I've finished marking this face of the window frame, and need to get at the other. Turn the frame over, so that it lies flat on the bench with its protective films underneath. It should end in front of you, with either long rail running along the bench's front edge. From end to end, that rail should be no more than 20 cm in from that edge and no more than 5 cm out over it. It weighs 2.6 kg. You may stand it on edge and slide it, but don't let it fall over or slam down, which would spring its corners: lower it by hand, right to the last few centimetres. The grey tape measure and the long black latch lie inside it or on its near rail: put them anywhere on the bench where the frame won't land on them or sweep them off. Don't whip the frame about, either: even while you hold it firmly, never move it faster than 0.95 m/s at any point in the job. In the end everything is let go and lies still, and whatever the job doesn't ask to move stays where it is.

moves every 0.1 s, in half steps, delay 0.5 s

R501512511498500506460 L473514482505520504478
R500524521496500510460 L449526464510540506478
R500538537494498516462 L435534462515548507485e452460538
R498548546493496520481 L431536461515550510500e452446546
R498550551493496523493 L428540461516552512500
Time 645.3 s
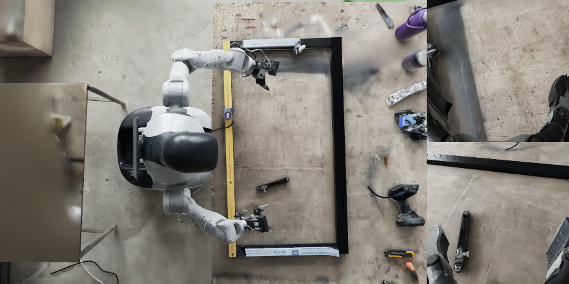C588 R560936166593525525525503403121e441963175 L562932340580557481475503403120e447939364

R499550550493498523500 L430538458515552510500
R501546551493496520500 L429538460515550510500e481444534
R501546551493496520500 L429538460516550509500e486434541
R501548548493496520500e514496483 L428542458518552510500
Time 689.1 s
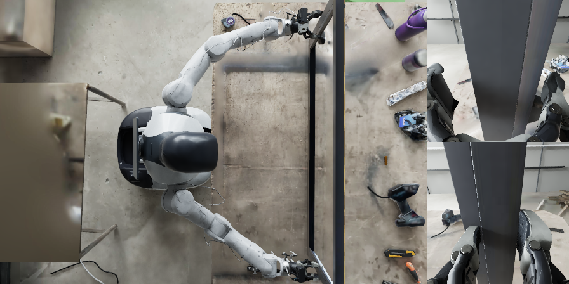C588 R613910105597474498498500400041e488933152 L620911398597477500500499400099e487904368

L500500500500500500460
L500500500500500500460
hold
hold
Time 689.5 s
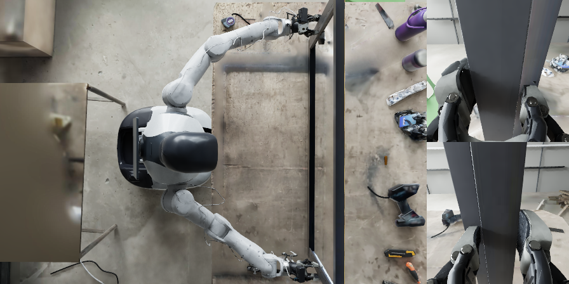C588 R613910105597474498498500400041e488933152 L620911398597477500500499400050e487904368

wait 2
R500484500 L500484500
R500468500502500501490 L500468500
R500456500502500504490 L500456500500500503490
R497442500500500503490 L500444500500500506490
R494444500500500506490 L496450499499500510490
R490450499501498511490 L493460499500500513490
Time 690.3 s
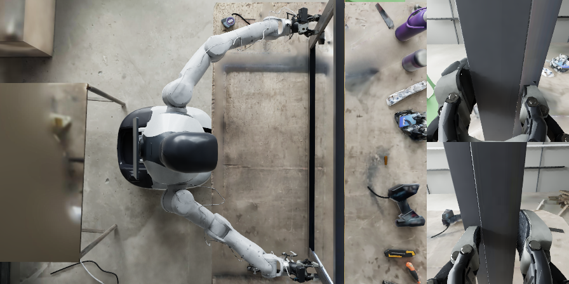C588 R613910105597475498498500400041e488933152 L620911398597477500500499400050e487903369

R476460500500498518490 L482472500500502521490
R463462500500500521490 L470476498499502526490
R445470500500500524490 L449484501499500528490
R431480501501500527490 L436490500501500530490
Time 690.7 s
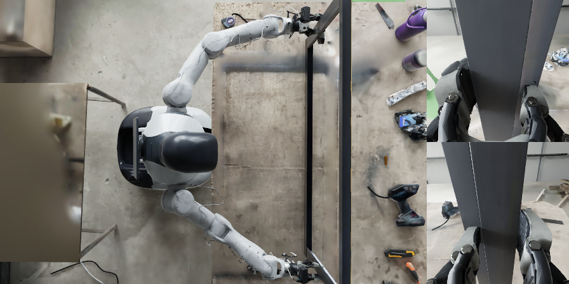C588 R614909105599485497497501400041e488933152 L620908398599486500500500400050e484900372

R419494499501500530490 L425500498501502533490
R413502499501502530490 L419506499501502533490
R411514499499502528490 L415518498501502533490
R411524499499500528490 L413528499501500533490
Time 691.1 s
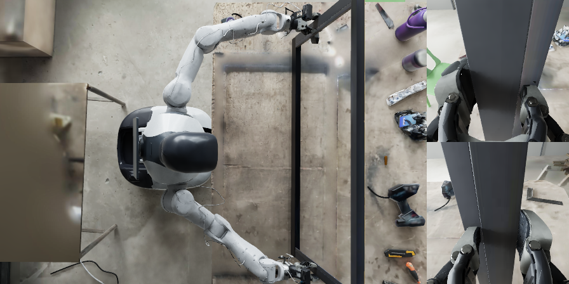C588 R609910106600507498498501400041e487933151 L614910398600508500500500400050e476894377

R413540499501500530490 L419544499501500530490
R419554499501500530490e439510466 L425556498499502528490
R432568499499500528490e432506462 L438570499501502527490
R440580499498500530490 L446578498501502527490
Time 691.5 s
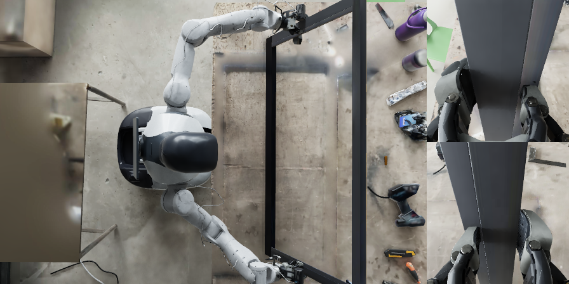C588 R592917106593536498498501400041e481936149 L598917399593537500500501400050e462889383

R460588500499500531490 L462584499501500527490
R477592502501500530490e466488476 L476590500502500525490
R492588501501500527490e472478468 L497584500502500523490
R497586497499500526490 L507582498500502521490
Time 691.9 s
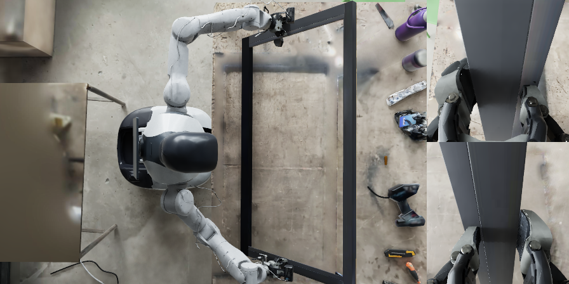C588 R575930107582558499498501400041e473938144 L580931400581559501500501400050e453887384

R500584500500500524490 L508580499501502520490
R503580503502500523490e509478487 L507576501500500518490
R506570502501500520490e512474484 L510566501501500517490
R503566500501500520490 L511564499500500516490
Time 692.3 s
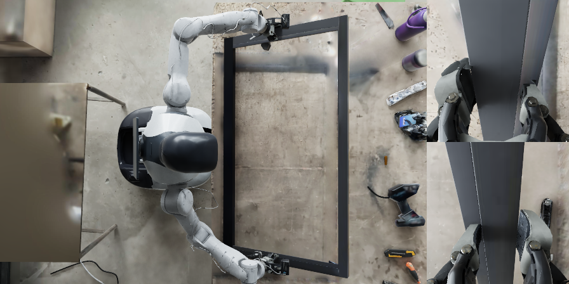C588 R567949107566575499498501400041e465938140 L572951400566575501500501400050e455888384

R506558500500500516490 L513556498500500513490
R509550502501500511490 L508552499501500511490
R510540504502500510490e524484500 L509542502501500508490e534530479
R510536504502500510490e525480498 L509536502501500508490e531530479
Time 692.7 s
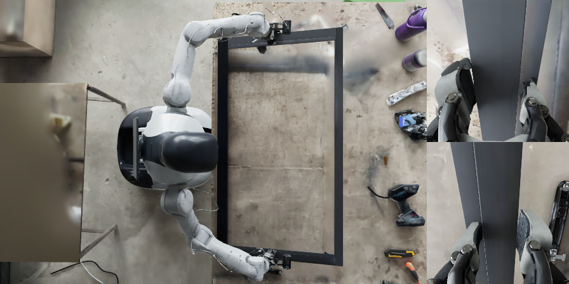C588 R566968107550586499498500400041e466935138 L571969400552585501499502400050e465892382

R510524501502500507490 L511526499498498506490
R510518501500500506490 L513518498499498504490
R510514504500500506490 L510510501500498503490
R505520504 L504514501499500504490
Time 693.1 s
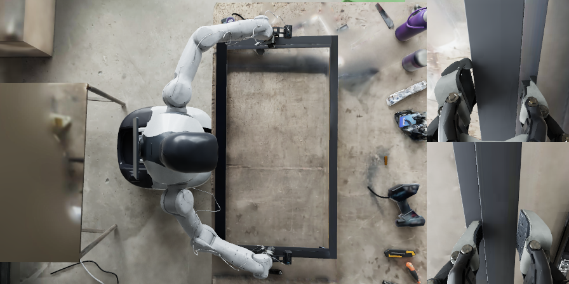C588 R565982106538592499497500400041e470933138 L571983399542591501499502400050e475898377

R500500500500500500490 L500500500500500500490
R500500500
R499492502
R499494502
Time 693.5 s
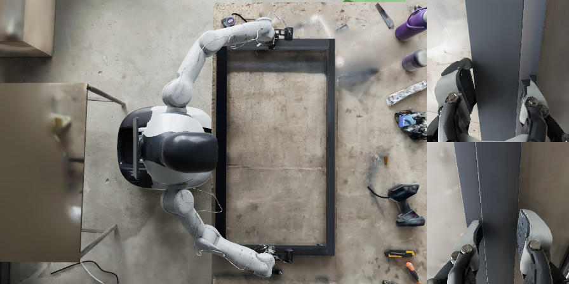C588 R566987106533595499498500400041e474930139 L572989399537593501499502400050e480902374

R500494500
R503494500
R503494500
R503494500500500500540 L502498501500500500540
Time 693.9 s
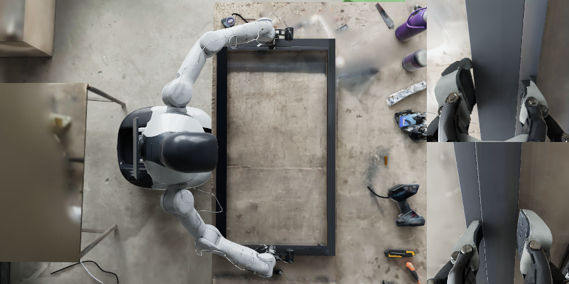C588 R566987106532595499498500400041e475930139 L572989399536593501499502400050e481902373

R503494500500500500540 L502498501500500500540
R503496500500500500540 L500498500500498500540
R497504500500500500530 L498500499500498500522
R497504500500500500515 L498500499500500500508
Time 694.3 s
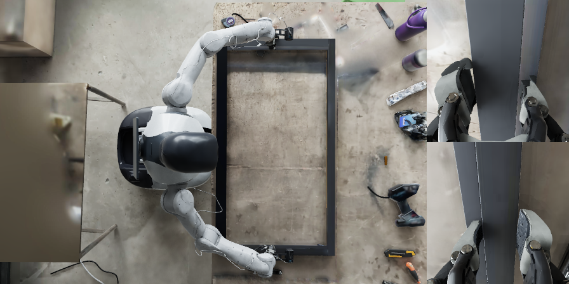C588 R566987106532595499498500400041e475930139 L572989399536593501499502400050e481902373

R499502502500500500507
hold
hold
hold
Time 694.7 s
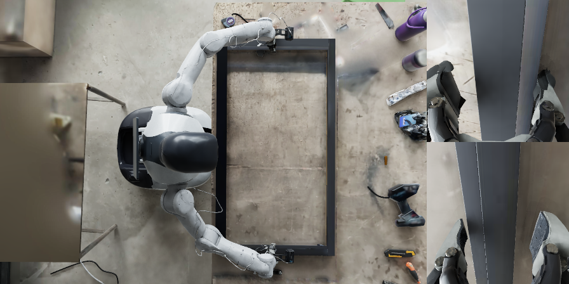C588 R567986106532595499498500400084e475929139 L572989399536593502499502400090e481902373

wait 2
R490480499 L493480499
R483460498 L484460500
R471430496 L473428501
R464412498 L467408498
R461402496e449448448 L464398498
R460402497e442420439 L466398497
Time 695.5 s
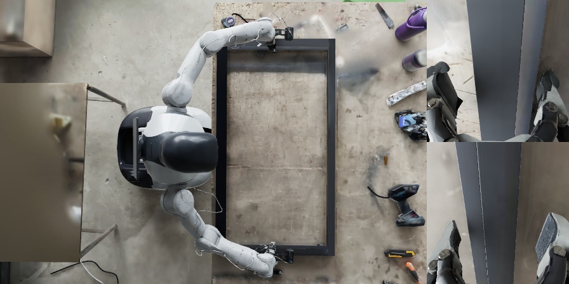C588 R566985107532595500498500400095e474929138 L572988399536593502499502400095e479901374

R461424490495498503500 L473418498
R472446492 L481436497
R486474498 L491468498
R494492498 L501488498
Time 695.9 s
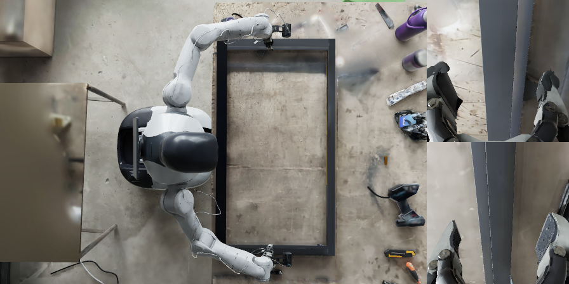C588 R560971107533595501497502400095e469926134 L565974400535594502500502400095e470895380

R497502500
hold
hold
hold
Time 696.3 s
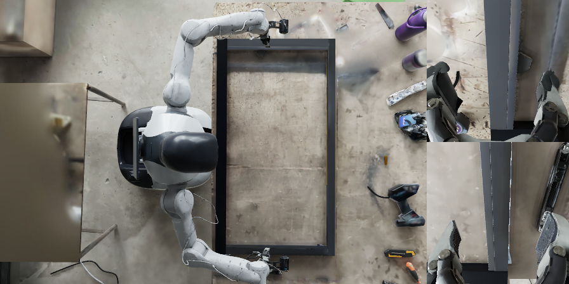C588 R554957106532595500498501400095e461915126 L560960400536593502500502400095e462890383

hold
hold
hold
hold
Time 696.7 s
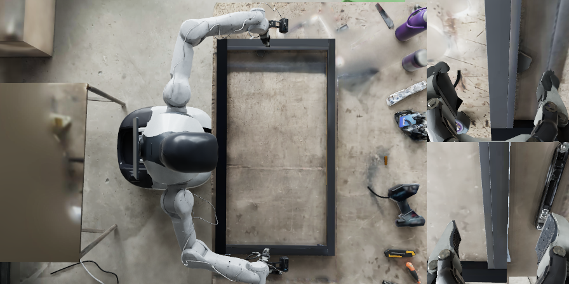C588 R554956106532595500498500400095e460914125 L560959400536593502500502400095e461889383

hold
hold
hold
hold
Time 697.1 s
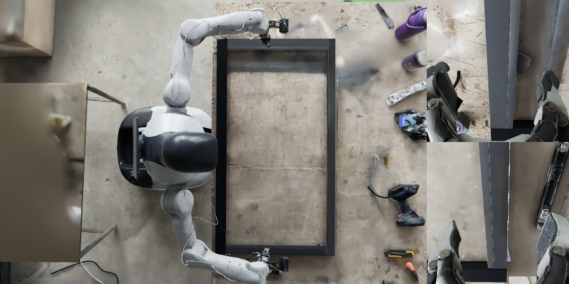C588 R554956106532595500498500400095e460914125 L560959399536593502499502400095e461889383

hold
hold
hold
hold
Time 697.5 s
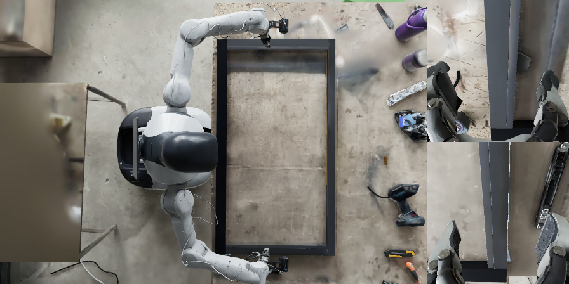C588 R554956106532595500498500400095e460914125 L560959399536593502499502400095e461889383

done
